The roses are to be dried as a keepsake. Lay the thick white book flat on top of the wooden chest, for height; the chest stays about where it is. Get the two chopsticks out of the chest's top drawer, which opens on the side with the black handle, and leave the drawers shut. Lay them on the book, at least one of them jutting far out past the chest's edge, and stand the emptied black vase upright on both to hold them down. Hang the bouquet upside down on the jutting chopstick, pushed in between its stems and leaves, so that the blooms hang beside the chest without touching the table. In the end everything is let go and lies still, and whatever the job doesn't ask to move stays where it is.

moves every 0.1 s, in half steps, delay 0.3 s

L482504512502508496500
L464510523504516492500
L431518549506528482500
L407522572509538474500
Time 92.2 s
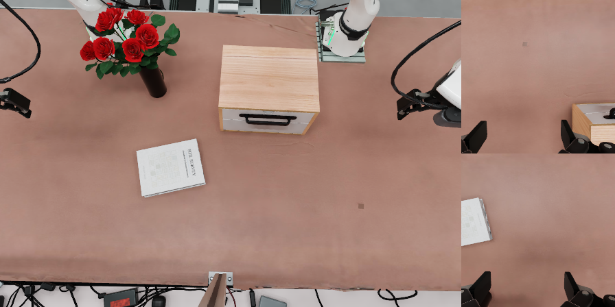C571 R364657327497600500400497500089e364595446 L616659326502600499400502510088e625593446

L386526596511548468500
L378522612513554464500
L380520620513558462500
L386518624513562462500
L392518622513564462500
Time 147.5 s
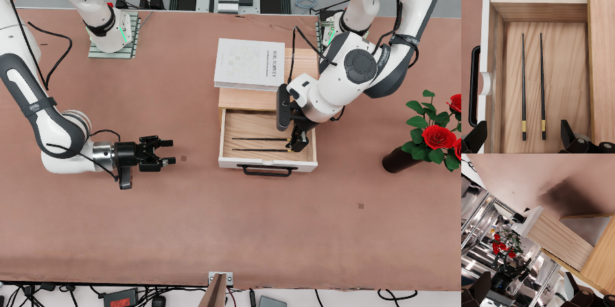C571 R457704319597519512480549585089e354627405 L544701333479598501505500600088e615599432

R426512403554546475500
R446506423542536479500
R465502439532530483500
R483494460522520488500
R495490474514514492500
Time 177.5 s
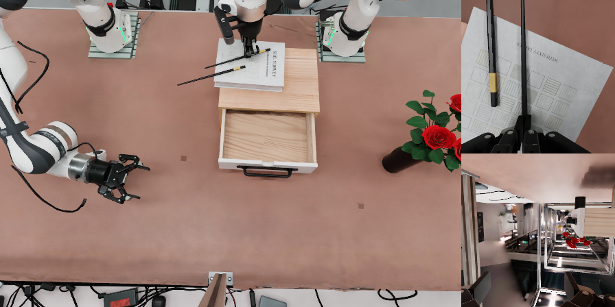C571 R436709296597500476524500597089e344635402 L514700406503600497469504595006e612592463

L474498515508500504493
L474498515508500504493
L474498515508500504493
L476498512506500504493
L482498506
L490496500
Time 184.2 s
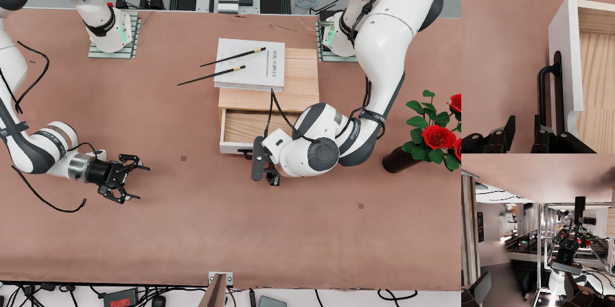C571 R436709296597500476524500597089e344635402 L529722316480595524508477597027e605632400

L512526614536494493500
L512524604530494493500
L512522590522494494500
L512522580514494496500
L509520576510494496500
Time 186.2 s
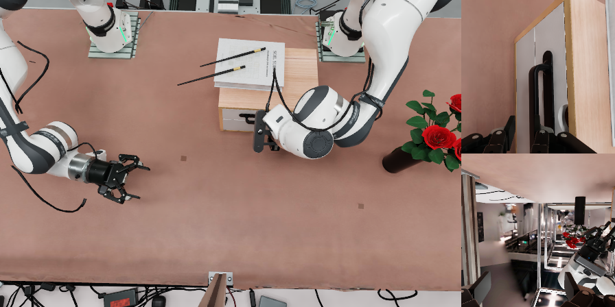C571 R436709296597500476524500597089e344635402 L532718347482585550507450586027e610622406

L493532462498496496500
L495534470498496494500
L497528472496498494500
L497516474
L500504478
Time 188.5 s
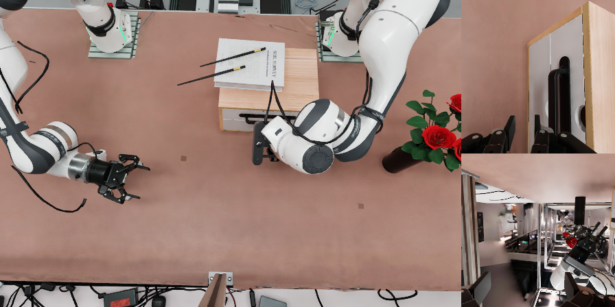C571 R436709296597500476524500597089e344635402 L531719340483585550505450586027e608629401

L500502496
L500502496
L500502496
L500502496
hold
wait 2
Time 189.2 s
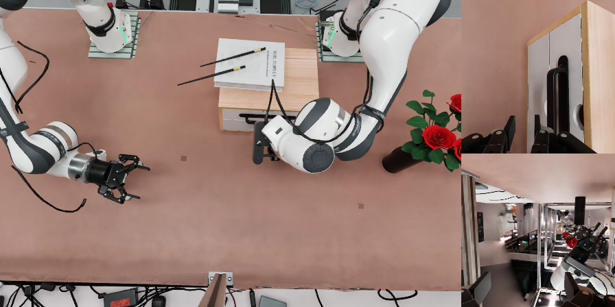C571 R436709296597500476524500597089e344635402 L531719340483585550505450587027e608629401

hold
L514486510504494500540
L530472517504488498540
L559442537508474496540
L579414554510462494540
L601390574514448492534
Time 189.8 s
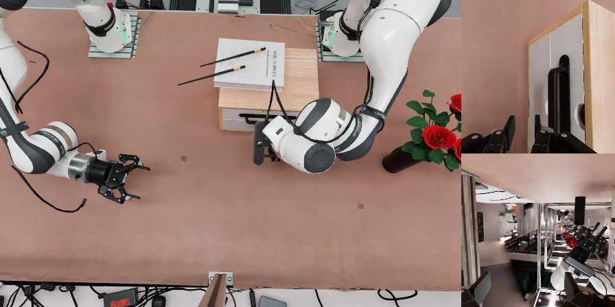C571 R436709296597500476524500597089e344635402 L532719340483585550504450587034e609627402

L616378588514440490521
L626378596514434490508
L628384600514430490500
L630392601516426490500
L630398599516422492500
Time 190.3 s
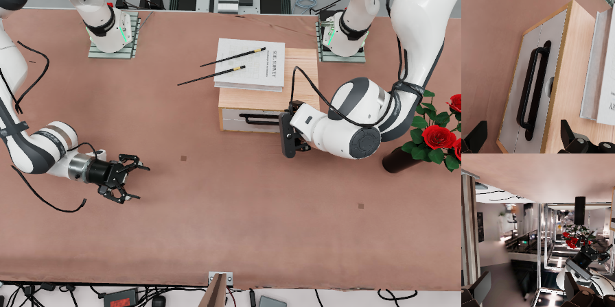C571 R436709296597500476524500597089e344635402 L551701348473582550477444579088e619610417

L632402597518420496500
L632404593520418500500
L632412589520416504500
L632416583522414508500
L634428575524412512500
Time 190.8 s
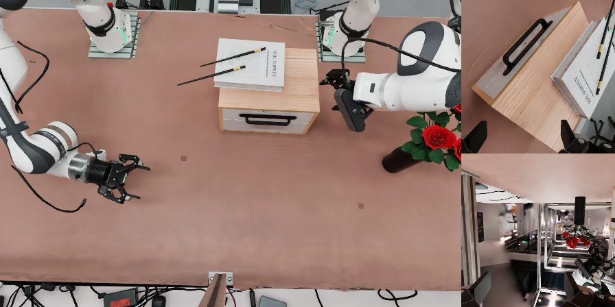C571 R436709296597500476524500597089e344635402 L578684364457580542440440553088e624594446

L635436567524412516500
L637450557526410521500
L637458547529410525500
L639474533531412531500
L638486519533414535500
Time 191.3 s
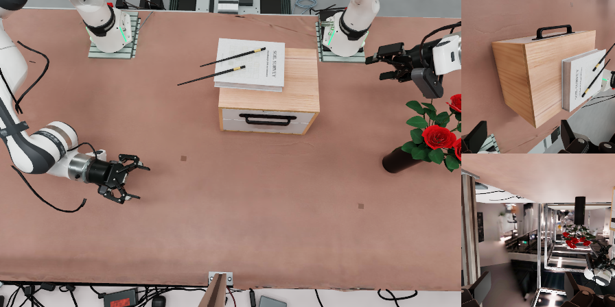C571 R436709296597500476524500597089e344635402 L610675378437574524424435504088e623590469

L638502501535418539500
L640516487537420541500
L641538465539424547500
L645556449543428551500
L645576431545432555500
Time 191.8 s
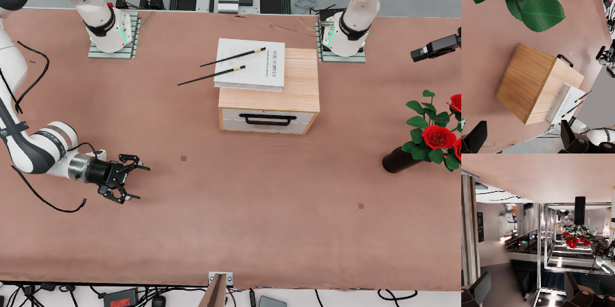C571 R436709296597500476524500597089e344635402 L637676386422562500444430456088e625591473

L646588417545436555500
L640602401545442555500
L634612393545444555500
L620620384547448555500
L610624378545452553500
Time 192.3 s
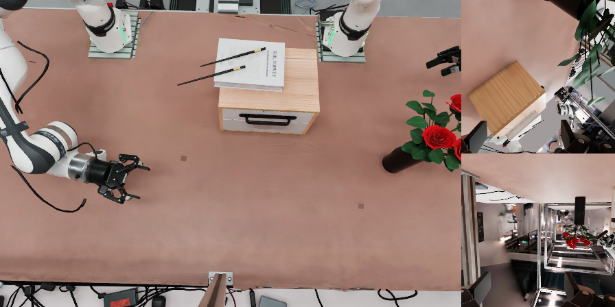C571 R436709296597500476524500597089e344635402 L663691380413540471499440420088e645594456

L592626372545454551500
L577628366545456551500
L552612373539460545500
L532596381535464539500
L514564404527472529500
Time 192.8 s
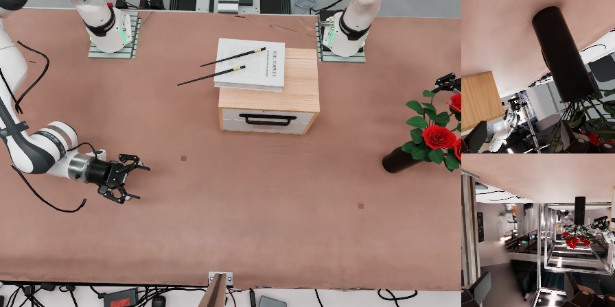C571 R436709296597500476524500597089e344635402 L678712364415525453539470413088e666607436

L504536422518478524500
L507512444510484514500
L511502460504490506500
L515498472502492504500
L515498474500494502500
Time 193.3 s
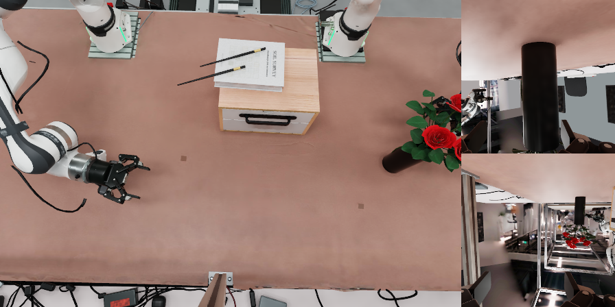C571 R436709296597500476524500597089e344635402 L680728349421518442559498419088e674620426

L514498476500494502500
L514498476
L512500480
L508502484
L506504490
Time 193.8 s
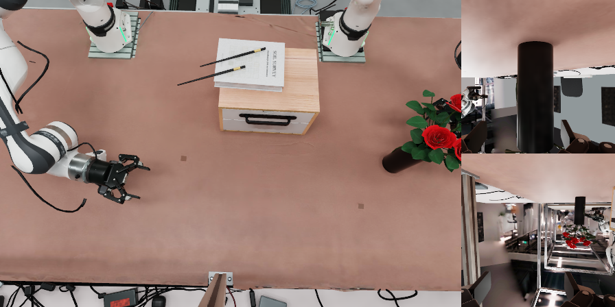C571 R436709296597500476524500597089e344635402 L680728347422517440561500421088e674620425

L504506496
L502508500
L502506502
hold
hold
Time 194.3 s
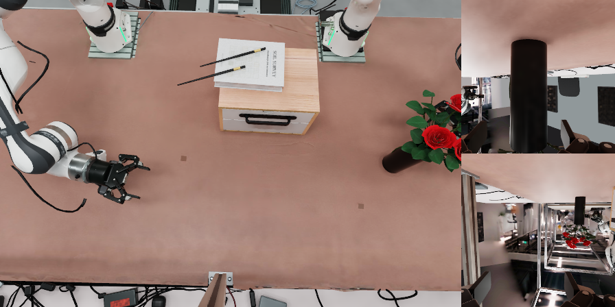C571 R436709296597500476524500597089e344635402 L681728344423518439562500422088e674620425

L498494500
L498494500
L498494502
L498494502
L498494502
L498496502
L498496502
hold
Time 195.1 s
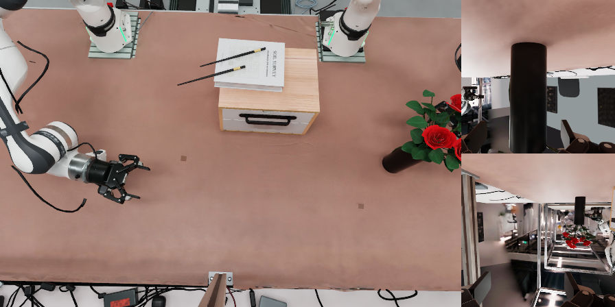C571 R436709296597500476524500597089e344635402 L682729344423518439562500422088e674621424

hold
L486502490
L472506479
L451510465
L437518457
L433524455
L435526457
L443524463
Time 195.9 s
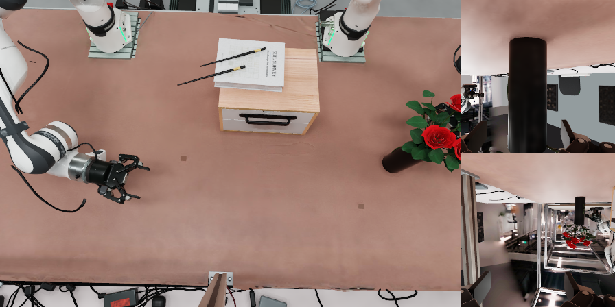C571 R436709296597500476524500597089e344635402 L678728341422516439562500421088e673621423

L449524467
L455522469
L457522471
L457522471
L457524471
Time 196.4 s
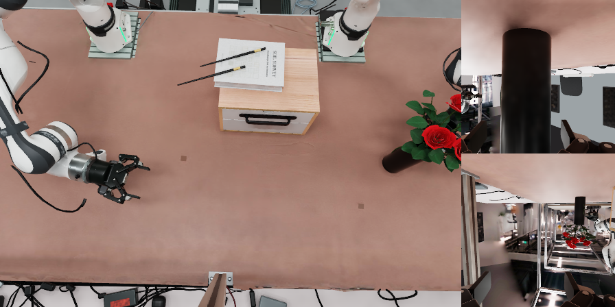C571 R436709296597500476524500597089e344635402 L667730333422516440561501421088e669621419

L457524473
L459524473
L472522483
L482520490
L492516498
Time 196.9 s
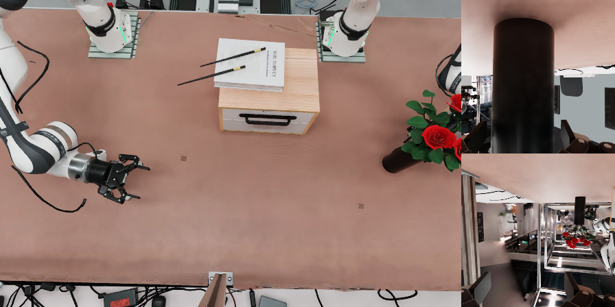C571 R436709296597500476524500597089e344635402 L660731327422516440561501421088e667621417

L498514500
L498512500
L498506500
hold
hold
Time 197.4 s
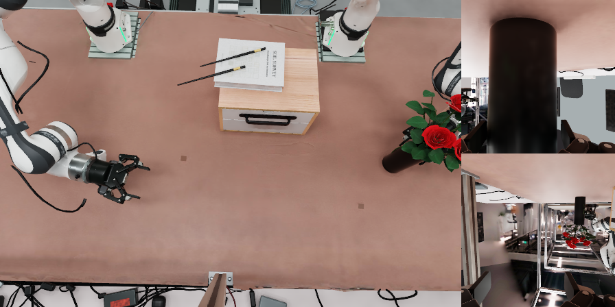C571 R436709296597500476524500597089e344635402 L657733326422517439562500421088e666622416

hold
hold
hold
hold
hold
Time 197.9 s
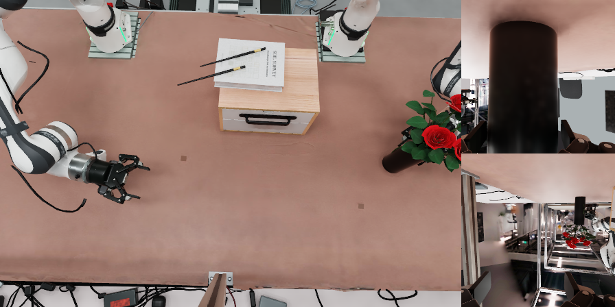C571 R436709296597500476524500597089e344635402 L657734326423517439562500422088e666622416

hold
R520496496 L498500500500500500460
R542490491500502500500 L498500500500500500460
R582484482500504500500 L498500500500500500460
R614476474500508500500 L500500500500500500460
R633472465500510498500 L500500500500500500460
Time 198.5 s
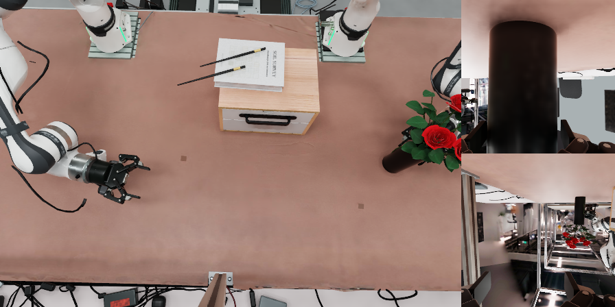C571 R438709296597500477523500597089e346635401 L657734326423517439562500422079e666622416

R637474461500512498500 L500500500500500500460
R611482462500510496500 L500478500
R581492462500510494500 L498458500
R541500465502510492500 L482430482
R513506468502510490500 L465402465
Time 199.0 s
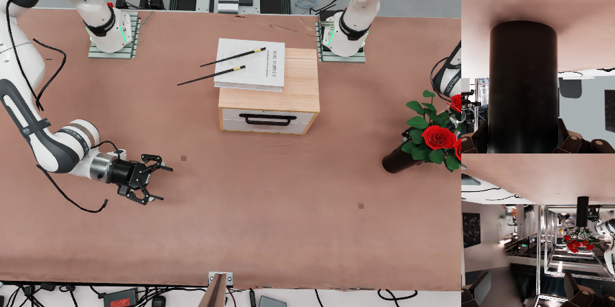C571 R458704294597503476524501597089e354635400 L657734326423517439562500422079e666622416

R497508472502508490500 L437378435
R495506474502508490500 L414360414
R498504478502508490500 L396356404
R498502482502508490500 L390358404
R500502486500506492500 L384370410
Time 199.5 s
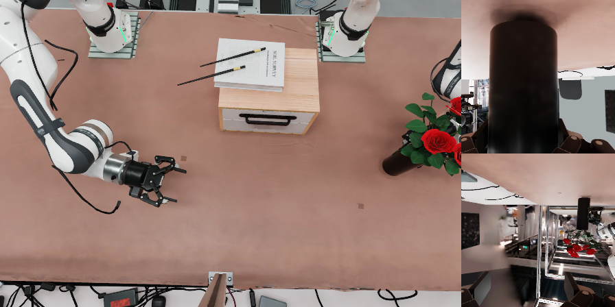C571 R466704292597504475525502597089e359636399 L653730320423519439562500422079e663619417

R502500492498504494500 L384378414
R502498494 L378390422
L374398424
L367408431
L363414435498500506490
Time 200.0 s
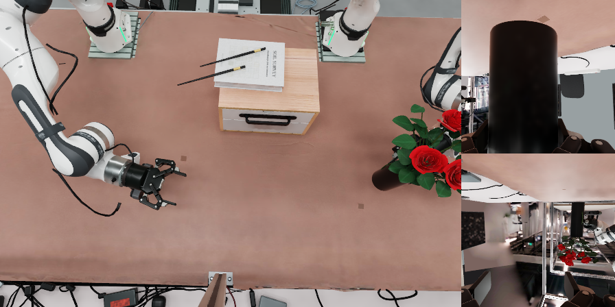C571 R466704289596501472528499596089e359639398 L632715303423520439562500422079e651613417

R498498504 L359420441496500506490
R500500504 L357422443496500506490
R500500504 L357422443496500506490
R500500504 L357424441494500506490
R500500504 L355426439494500506490
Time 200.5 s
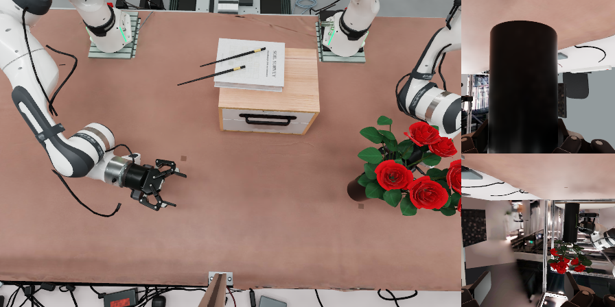C571 R466704289596499471529500596089e359640397 L605710293423521440562500421079e642611415

R500500504 L355432439494500506490
R500500504 L353442439492500506490
R500500504 L353450439492498508490
R500500504 L353458443490498508490
R500500504 L353462445490498506490
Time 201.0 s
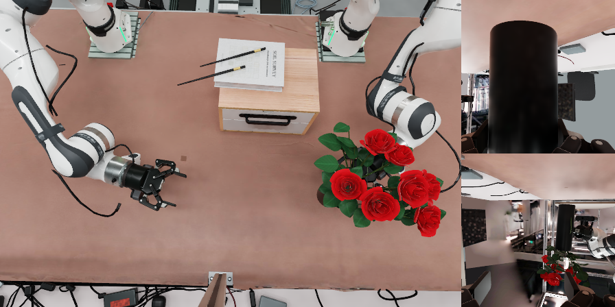C571 R466704289596499471529500596089e359640397 L574707287423522440561501421079e631612412

R500500504 L353466449490500506490
R500500504 L353466451490500506490
R500500504 L353468455490498508490
R500500504 L355470459490498508490
L355474463490498508490
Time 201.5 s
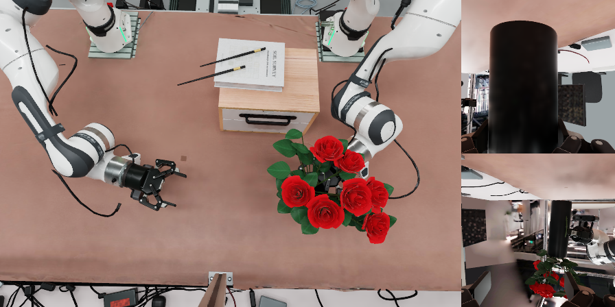C571 R466704289596499471529500596089e359640397 L549709285423523440561501421079e623617408

L355476465490498508490
L355476465490498506490
L353476465490498506490
L361472463488498508490
L367468461488498508490
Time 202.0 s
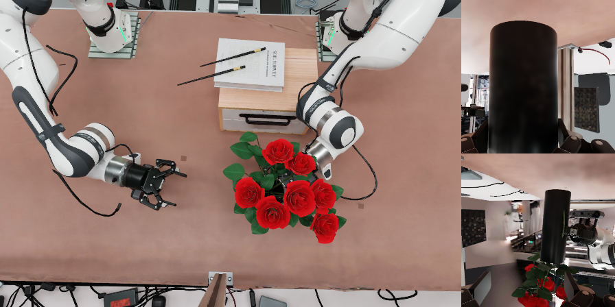C571 R466704289596500471529500596089e359640397 L523715286423523441561502421079e612625403

L385464458488496508490
L399462456490496508490
L411458456490496508490
L417454458488496508490
L423452460488496508490
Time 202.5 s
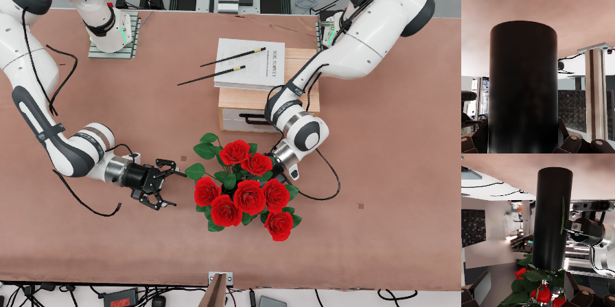C571 R466704289596500471529500596089e359639397 L499721287422523441561502420079e600636399

L425452461488496508490
L445448461488496508490
L463444461488496508490
L479440460488496506490
L487438462488496506490
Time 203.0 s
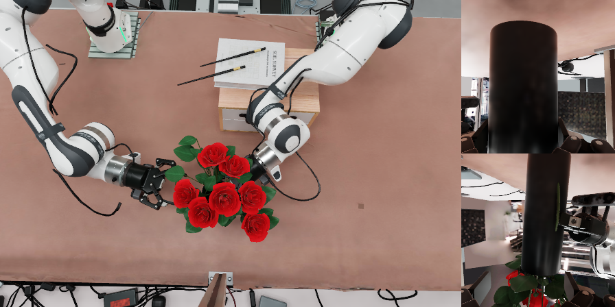C571 R466704289596500471529500596089e359639397 L486724287423523441561502421079e593645399

L489436464488498506490
L487442472490498506490
L488458482494500504490
L492480494
L496498502
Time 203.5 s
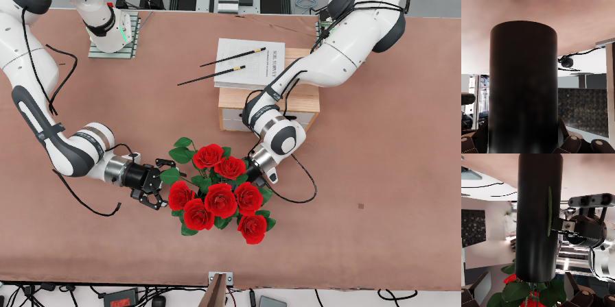C571 R466704289596500471529500596089e359639397 L484720283423520439562501422079e591648399

L500508504
L502508502
L504506502
hold
hold
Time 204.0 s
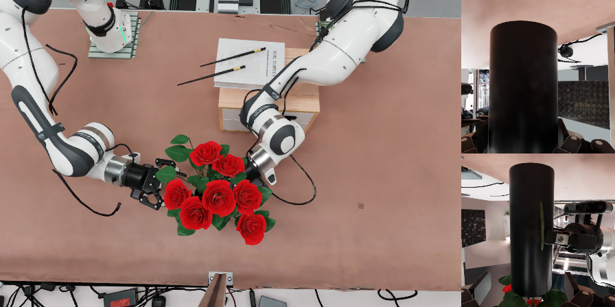C571 R466704289596500471529500596089e359639397 L482716282423518439562499422079e590648399

hold
hold
hold
hold
hold
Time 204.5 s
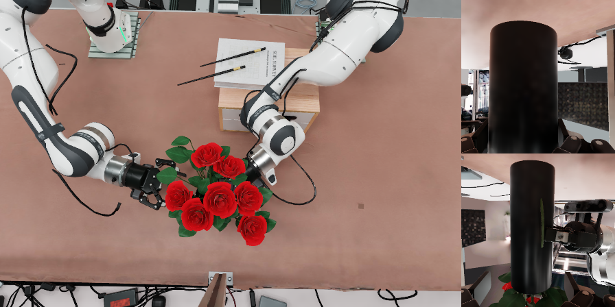C571 R466704289596500471529500596089e359639397 L483717282423518439562500422079e590649399

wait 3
R518498496
R536496489
R556492483
R570492475
R569496467
R565504463
R557512459
R551518455
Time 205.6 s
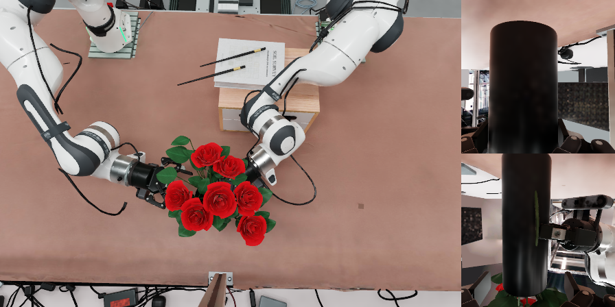C571 R472702290596499473527501596089e362639397 L483717282423518439562500421079e590649399

R547522453504504498500
R547524453504504498500
R549524455504504498500
R551524457
R553524461
